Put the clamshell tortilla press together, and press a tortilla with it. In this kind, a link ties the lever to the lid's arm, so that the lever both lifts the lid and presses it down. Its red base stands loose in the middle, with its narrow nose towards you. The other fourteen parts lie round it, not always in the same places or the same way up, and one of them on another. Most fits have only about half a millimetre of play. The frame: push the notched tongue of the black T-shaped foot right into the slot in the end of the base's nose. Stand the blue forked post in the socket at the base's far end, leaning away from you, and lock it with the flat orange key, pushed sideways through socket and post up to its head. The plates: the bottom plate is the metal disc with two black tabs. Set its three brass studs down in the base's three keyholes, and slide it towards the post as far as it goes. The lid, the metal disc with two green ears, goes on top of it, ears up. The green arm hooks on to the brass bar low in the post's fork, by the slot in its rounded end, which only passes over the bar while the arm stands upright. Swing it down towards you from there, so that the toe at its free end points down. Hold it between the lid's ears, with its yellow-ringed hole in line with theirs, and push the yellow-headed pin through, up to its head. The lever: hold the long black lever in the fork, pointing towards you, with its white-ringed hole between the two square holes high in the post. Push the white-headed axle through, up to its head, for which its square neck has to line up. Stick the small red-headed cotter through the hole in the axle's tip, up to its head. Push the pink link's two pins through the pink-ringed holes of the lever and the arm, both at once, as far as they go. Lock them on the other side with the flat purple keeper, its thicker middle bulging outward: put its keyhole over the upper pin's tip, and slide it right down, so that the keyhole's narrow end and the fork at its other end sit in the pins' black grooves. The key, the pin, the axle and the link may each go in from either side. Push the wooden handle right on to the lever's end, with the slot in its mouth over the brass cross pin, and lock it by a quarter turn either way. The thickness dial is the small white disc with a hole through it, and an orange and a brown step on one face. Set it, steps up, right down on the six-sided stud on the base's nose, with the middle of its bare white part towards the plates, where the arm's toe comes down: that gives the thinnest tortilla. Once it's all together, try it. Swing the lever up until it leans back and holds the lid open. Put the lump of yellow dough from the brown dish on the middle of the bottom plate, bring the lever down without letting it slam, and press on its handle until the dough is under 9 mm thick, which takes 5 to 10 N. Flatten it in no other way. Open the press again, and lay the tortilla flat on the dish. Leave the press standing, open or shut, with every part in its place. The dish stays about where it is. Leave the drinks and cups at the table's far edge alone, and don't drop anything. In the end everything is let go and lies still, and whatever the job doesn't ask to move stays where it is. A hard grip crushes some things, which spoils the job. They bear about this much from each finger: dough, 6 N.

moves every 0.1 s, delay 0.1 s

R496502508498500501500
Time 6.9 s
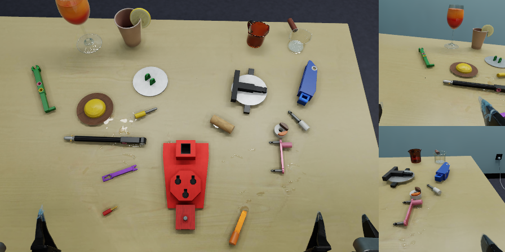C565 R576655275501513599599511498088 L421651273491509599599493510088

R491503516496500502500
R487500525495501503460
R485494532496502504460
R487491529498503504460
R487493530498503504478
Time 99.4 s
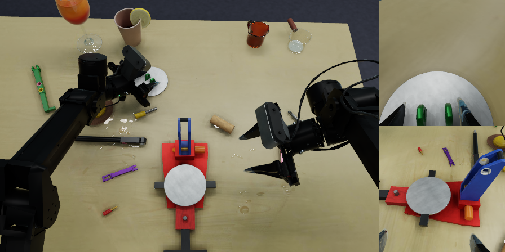C565 R529649303414550488492509599069 L475684373565550557565502424047

hold
hold
hold
hold
L500500500499500500460
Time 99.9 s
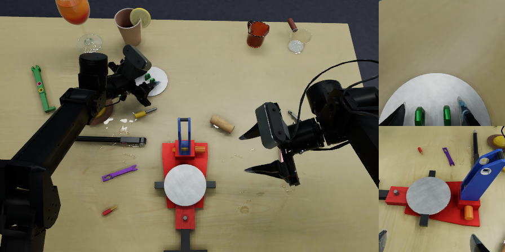C565 R529649303414550488492509599069 L476684373565550557565501424047

L500500500499500500460
L500500499500500500465
L500500499500500500474
L500500499500500500474
L500501499499500500474
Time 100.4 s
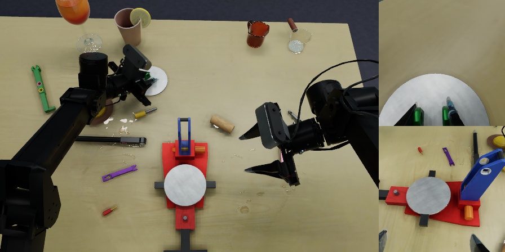C565 R529649303414550488492509599069 L476684373565550557566501425027

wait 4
L500496499
L500491499
L498483496
L497474495
L492470486501497500490
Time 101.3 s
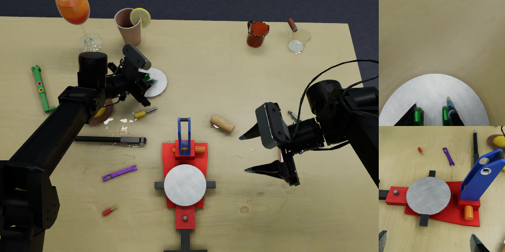C565 R529649303414550488492509599069 L476683371565553555566498425027

L487469478501496500490
L490475487503497500490
L491480486503496500490
L490485477501494501490
L490483472500494501490
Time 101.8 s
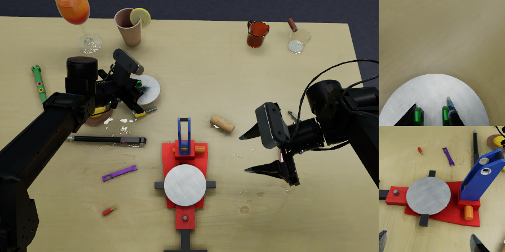C565 R529649303414550488492509599069 L471677359560557555570496428027

L493479473502493501490
L495481471501492501490
L495484471500491501490
L498484471501490501490
L499484470501490501490
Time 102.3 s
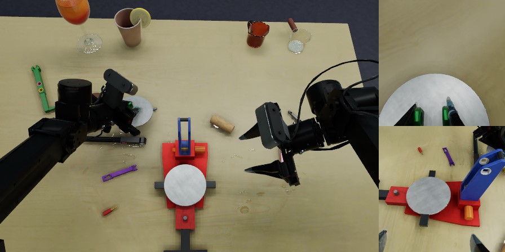C565 R529649303414550488492509599069 L468674342551564558578494438027

L499485471501490501490
L501486471502489501490
L503487471502487501490
L504487472502487501490
L507487473504486500490
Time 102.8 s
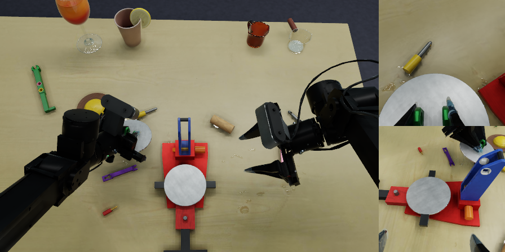C565 R529649303414550488492509599069 L469671324538569562587496451027

L508488472504485500490
L509489474505485500490
L514488475506485499490
L516490476507484499490
L516491479508484499490
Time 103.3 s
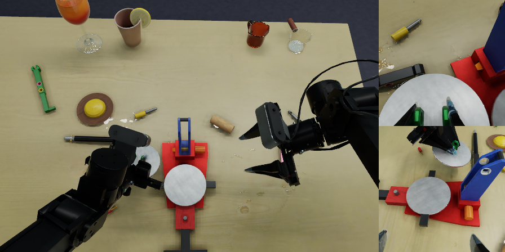C565 R529649303414550488492509599069 L475669307523569569595500469027

L520491481509484498490
L524492483510484497490
L524493486510485496490
L527496493510486496490
L527495499511487496490
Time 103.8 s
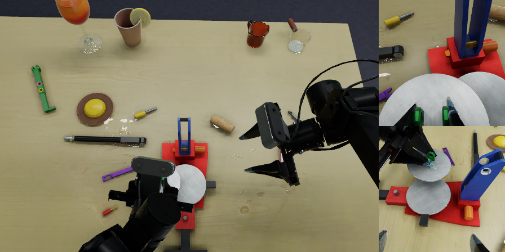C565 R529649303414550488492509599069 L486669296508562578599504487027

L525496501510488496490
L516495503508492496490
L512496506507493497490
L510499507507494498490
L512500507506495497490
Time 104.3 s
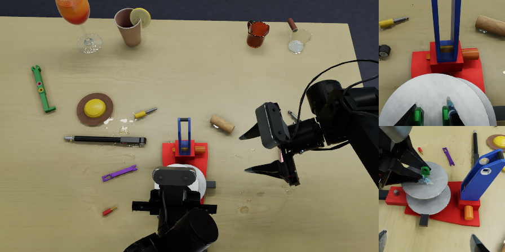C565 R529649303414550488492509599069 L496670295501555584600503497027

L511498506505496497490
L507495507505496497490
L503497506505496498490
L501500505504497498490
L501501505504498498490
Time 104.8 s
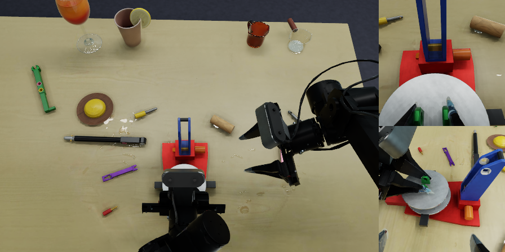C565 R529649303414550488492509599069 L499673296499553585600502500027

L501502505504498498490
L501502504503498499490
L500499504503498499490
L500496504503498499490
L500496504503498499490
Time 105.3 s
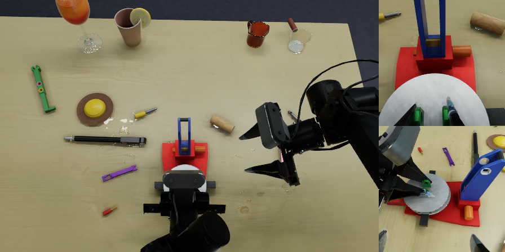C565 R529649303414550488492509599069 L500675296500552585600501500027

L500496504503498499490
L500496504503498499490
L500495503503498499490
L500496502
L500498501
hold
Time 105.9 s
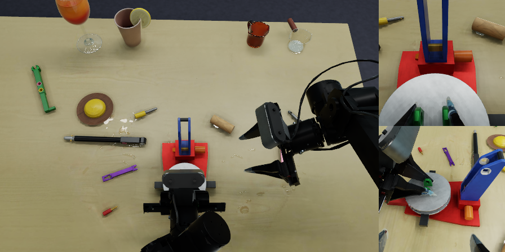C565 R529649303414550488492509599069 L499674297498550587600501502027

hold
hold
L500502500
L501503500
L501506500
L500507500
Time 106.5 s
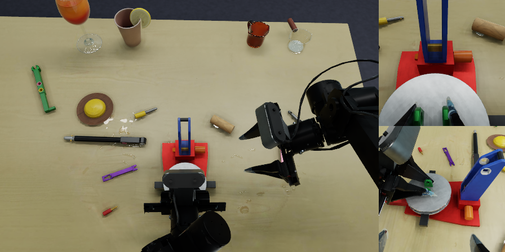C565 R529649303414550488492509599069 L500675297498550587600501502027

L500508499
L499506499
L499504499
hold
hold
